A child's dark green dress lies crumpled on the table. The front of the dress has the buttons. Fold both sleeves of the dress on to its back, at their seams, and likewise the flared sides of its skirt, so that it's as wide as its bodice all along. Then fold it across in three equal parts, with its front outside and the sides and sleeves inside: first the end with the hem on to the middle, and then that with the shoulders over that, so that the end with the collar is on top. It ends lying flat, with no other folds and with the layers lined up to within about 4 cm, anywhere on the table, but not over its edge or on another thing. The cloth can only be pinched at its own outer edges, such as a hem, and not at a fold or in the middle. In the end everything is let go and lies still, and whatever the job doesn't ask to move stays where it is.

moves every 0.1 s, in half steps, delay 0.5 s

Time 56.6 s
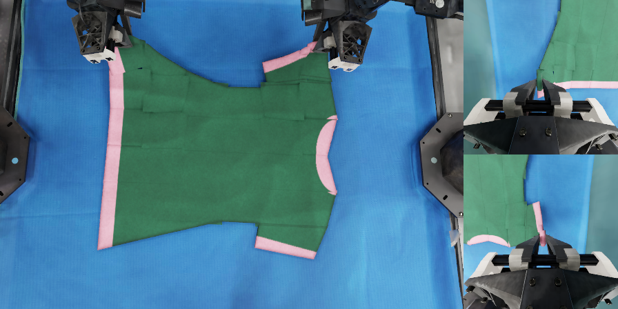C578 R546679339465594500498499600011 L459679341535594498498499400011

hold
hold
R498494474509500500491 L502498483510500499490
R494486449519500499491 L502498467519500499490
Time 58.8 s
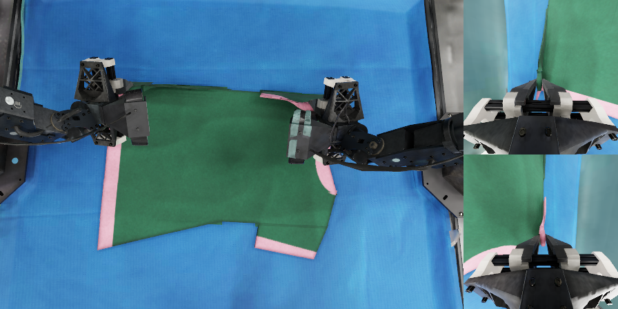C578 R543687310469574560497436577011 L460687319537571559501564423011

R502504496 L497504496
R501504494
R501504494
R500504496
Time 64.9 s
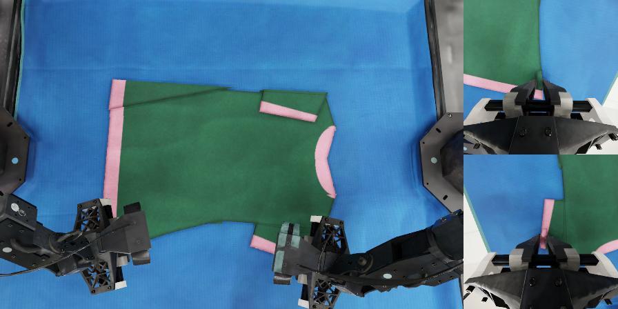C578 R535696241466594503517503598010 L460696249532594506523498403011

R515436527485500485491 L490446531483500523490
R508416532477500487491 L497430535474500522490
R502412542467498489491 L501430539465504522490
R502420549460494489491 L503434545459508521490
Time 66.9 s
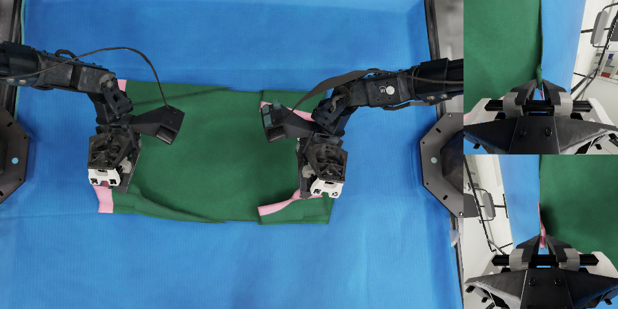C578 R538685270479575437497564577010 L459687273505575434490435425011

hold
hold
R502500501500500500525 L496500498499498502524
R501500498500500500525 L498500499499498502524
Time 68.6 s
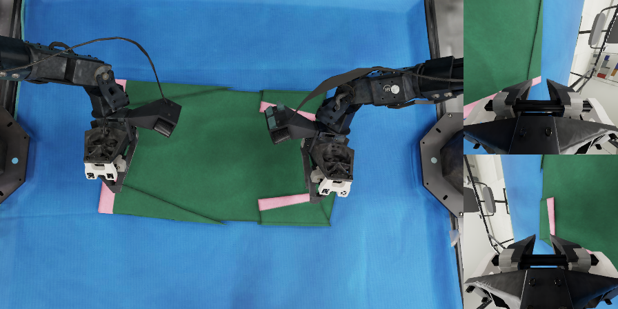C578 R542682271484576437491563577033 L457682276503576435500435424034

R511498513532432525500 L495498543534446526500
R511496513532430525500 L492496539533446523500
R510498515530430524500 L490500538532444520500
R510500515531430522500 L488504539532444517500
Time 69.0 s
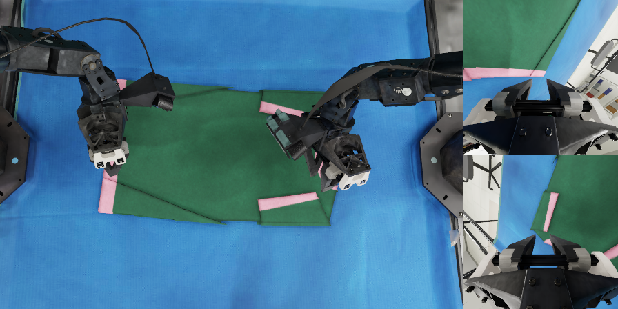C578 R546682275496585448451544576033 L454681284500586449541453422034

R515504515531430519500 L488510539532442513500
R517510514530428516500 L488514539533442511500
R518514512531428515500 L486520538532442508500
R517516514531428515500 L487522541532440504500
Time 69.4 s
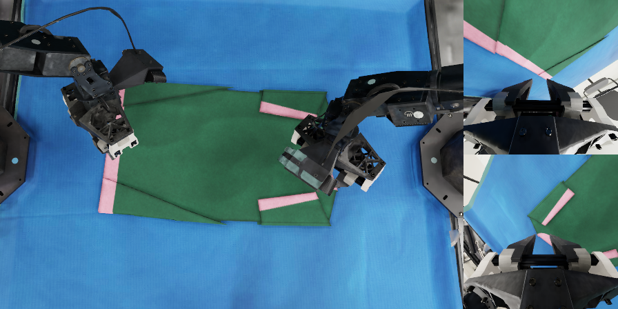C578 R550683277504594467414520548033 L451681292500595468577480440034

R514514512527436513500 L490522535529448502500
R514514512522444510500 L492520532527456501500
R510508508515468506500 L497512519516476500500
R504502505507486504500 L500506509509492500500
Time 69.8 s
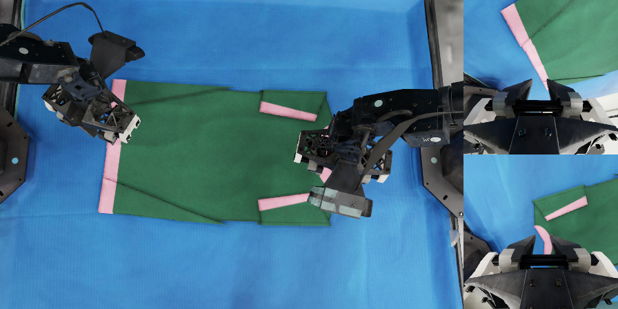C578 R554685279505599487400506507033 L448684299501599486596495473034

L503502504
hold
hold
hold
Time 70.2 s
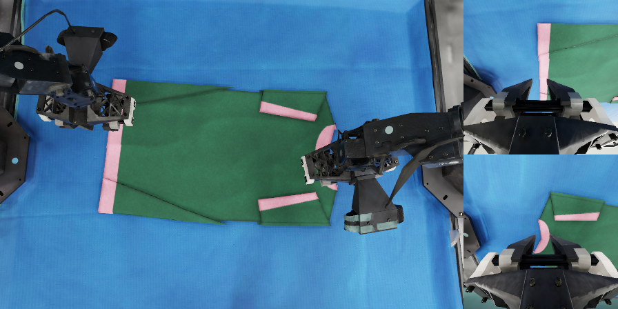C578 R556688281502600499402502479033 L446687303501600498600499498034

hold
hold
hold
hold
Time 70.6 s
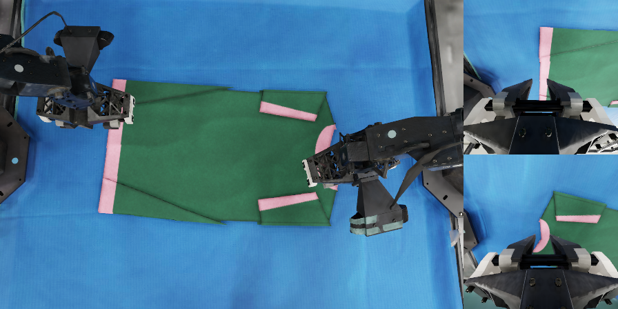C578 R556688281502600500403502477033 L446687304501600500600499498034

hold
hold
R503526504 L504524502
R507550504500498500500 L505550503
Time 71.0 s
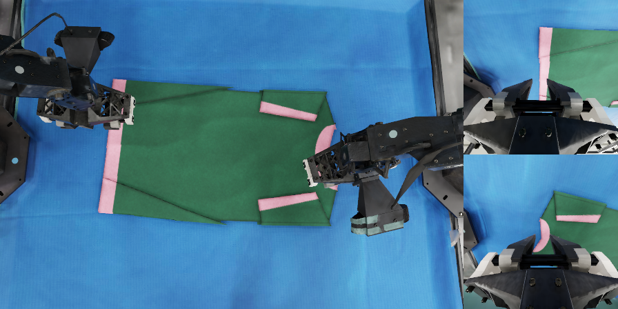C578 R556688281501600500403501477033 L447687304501600500600499498034

R506556506 L503554504
R506548506 L496548503
R506538506 L495536502
R507534504 L491532500
R505524503499500497467 L491518500500500500466
R504516505499500497467 L493512501500500500466
R511514504501500494481 L487510499498500504479
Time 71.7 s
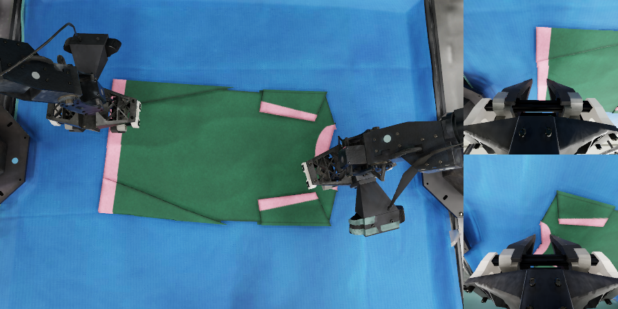C578 R557695281500600500403500475033 L448696304502600501600498497034

R513514505501500494484 L487510499498498504480
R511514504501500494485 L487510499498498504481
R511514504501502494486 L487510499498498504481
R511514504501502494490 L487510499
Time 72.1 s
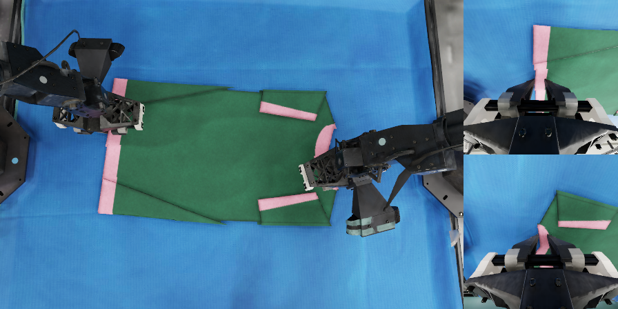C578 R555697281498600500403498475017 L449697304504600501600496497021

R511514504501502494490 L493482501
R511514504 L496454503
R511514506 L509416505500500504485
R511514504 L530388507502500501490
R511514504499500493490 L547380505502500501490
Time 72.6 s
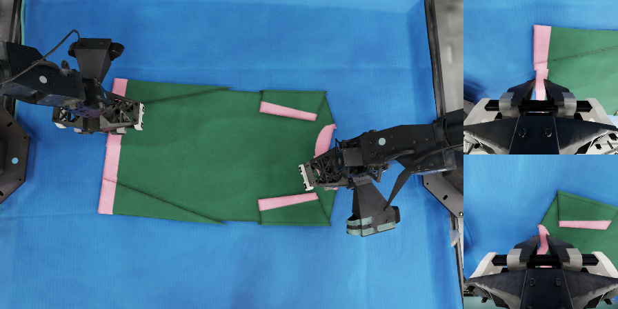C578 R555697281498600500403498475015 L449697304504600501600496497019

R512514507499502493490 L558380502502500501490
R511514504499502493490 L576388499
R511514504 L588396498502502501490
R511514504 L600414496502502505490
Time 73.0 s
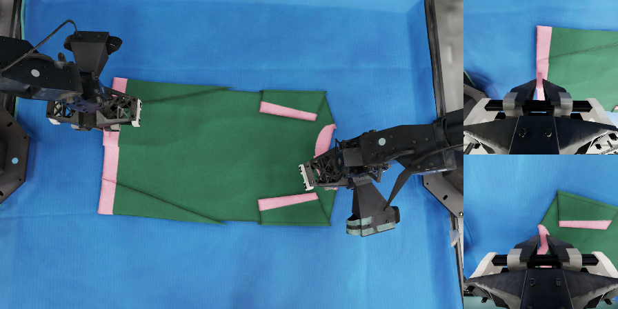C578 R555697281498600500403498475015 L450684305500600500600500497011

R512516502501500494490 L609426496501500507490
R513516505501500494490 L618446497501500507490
R514516503499500493490 L623458497502502505490
R511514506501502494490 L625484496501502507490
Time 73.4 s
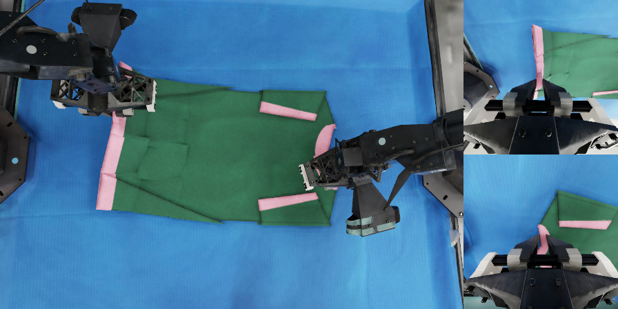C578 R555697281498600500403498475014 L461667304498600501600502497011

R511514504501502494490 L625502496501502507490
R511514504501500494490 L618526497501500510490
R511514504499502493490 L613538498501500510490
R511514504499502493490 L599556498500500512490
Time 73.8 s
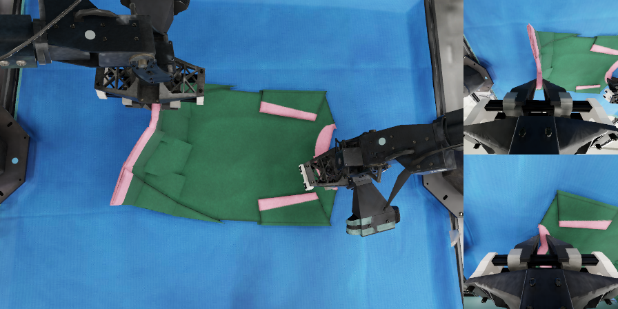C578 R555697281498600500403498475014 L484659304492600501600508496011

R513516505501502494490 L587564500502500513490
R513516505501500494490 L566558500501500510490
R512514502499500493490 L548548499501500507490
R513514505499502493490 L529516502
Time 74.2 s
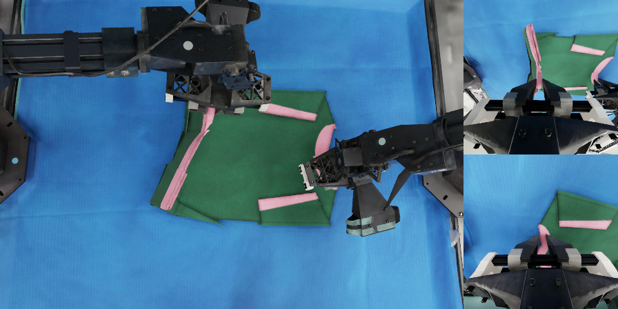C578 R555697281498600500403498475013 L505667303483599501598517495011

R511514504 L516490504
R514516503501502494490 L508474502
R511514504 L505476503
R511514504 L507474504
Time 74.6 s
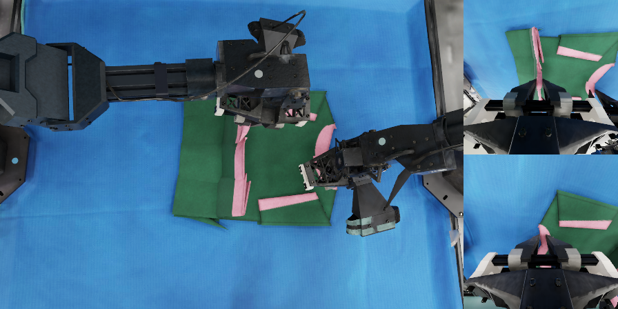C578 R555697281498600500403498475012 L514680302475597501597525495011

R511514504 L507474504
R511514504 L504476505
R511514504499500493490 L502482501
R511514504499500493490 L504482502
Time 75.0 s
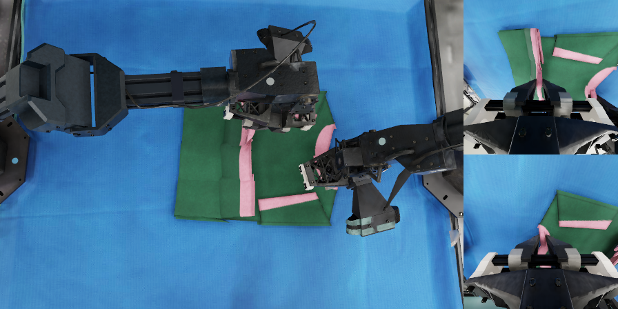C578 R555697281498600500403498475012 L516682302474596501596526495011

R511514504499502493490 L504484502
R512516502499502493490 L503490499
R511514504 L502492501
R514516503501502494490 L500494500
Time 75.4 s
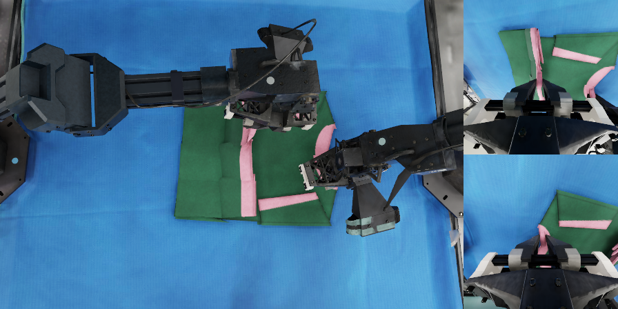C578 R555697281498600500403498475012 L516681302474597501596526495011

R511514504
R511514504
R513514505499502493490
R513514505499502493490
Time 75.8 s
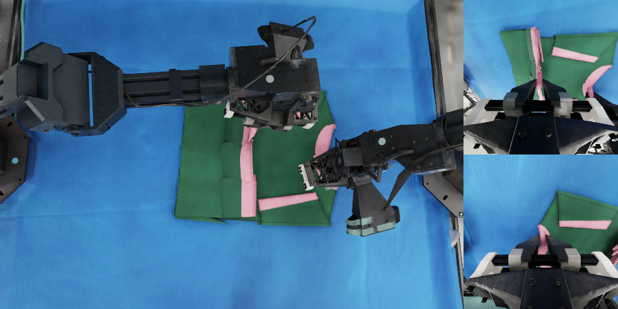C578 R555697281498600500403498475012 L516679302475597501597525495010

R511514504501500494490
R511514504
R511514504501500494490
R513516505499502493490
R511514504499502493490
R511514504501502494490
R511514504
R514516503499500493490 L499500502500500500525
R511514504499502493490 L500502500500500500525
R511514504501502494490 L499502502500500500519
R511514504
R511514504
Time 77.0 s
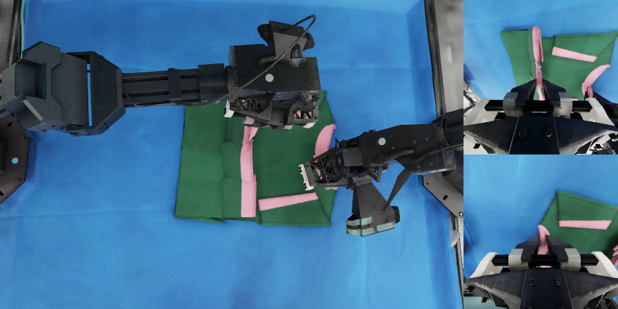C578 R555697281498600500403498475012 L516679302476597502597524495013

R511514504499502493490
R511514504
R513516505499502493490 L494474499
R514516503499500493490 L488446498
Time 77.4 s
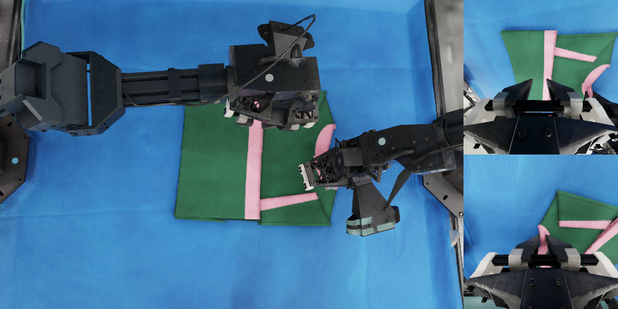C578 R555697281498600500403498475012 L516679302476597502597524495033

R511514504 L444440494498504495500
R512514502501502494490 L446460495498504495500
R511514504 L419464494499506490500
R505484503495502493490 L385472494499508490500
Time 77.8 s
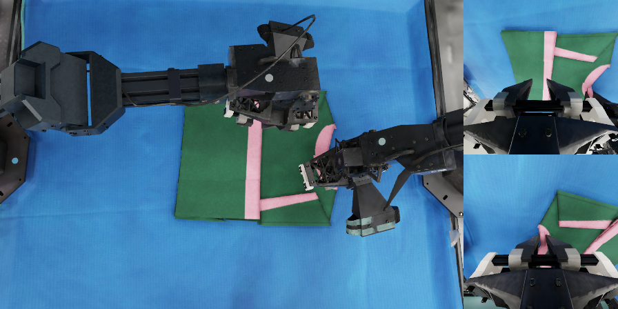C578 R555697281498600500403498475012 L516676302476597502597524495033

R496454503490502492490 L358464492497508485500
R482414499483506493490 L349468492497508485500
R461384501479510497490 L345478495498506487500
R441374504477514496490 L346488493497508489500
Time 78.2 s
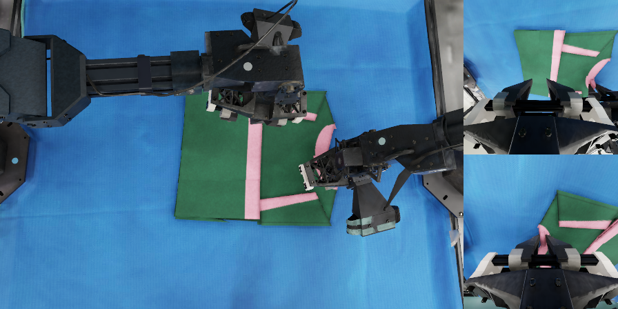C578 R555697281498600500403498475012 L506669301479598502597521493033

R429376504478516495490 L344494494497508489500
R409388504478518495490 L349500492496508491500
R397402505482520492490 L355504493496506491500
R384424507485524490490 L380508493496506495500
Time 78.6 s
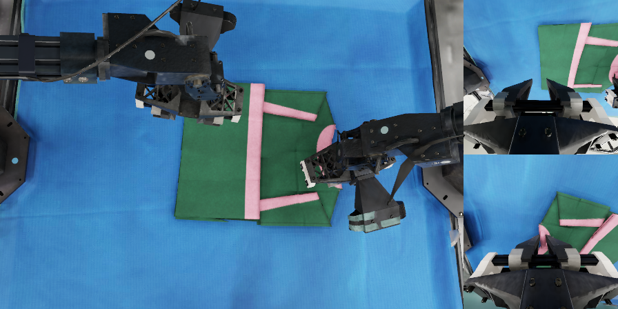C578 R553683281504599491403502477011 L477659299491600502599509488033

R374436508490526490491 L404512495496504498500
R367464509492526489491 L447516496
R363484509496526486491 L478518499497500505500
R366512511502526485491 L496520500498502508500
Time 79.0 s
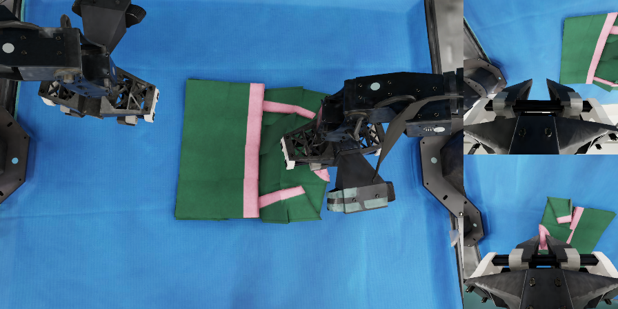C578 R538665281507598479401504487010 L451655298502600501598498483033

R371532511506526485491 L500518500498502508500
R385556510510522485491 L502518501497502510500
R396572507514518483491 L502518501497500510500
R422568500513512484491 L502514501498500508500
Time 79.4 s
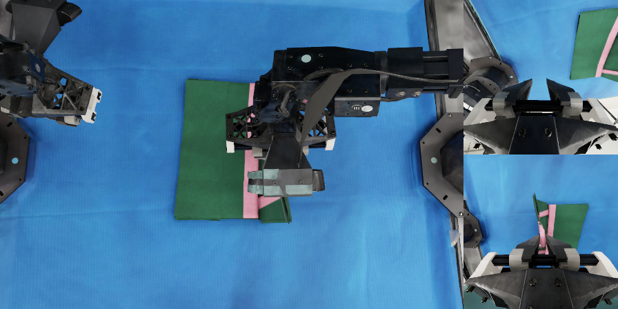C578 R515660282512596475401513503010 L441655297506600501598495482033

R444560499512510486491 L503506499
R466526500507504495491 L502504501
R484500500
R490484501
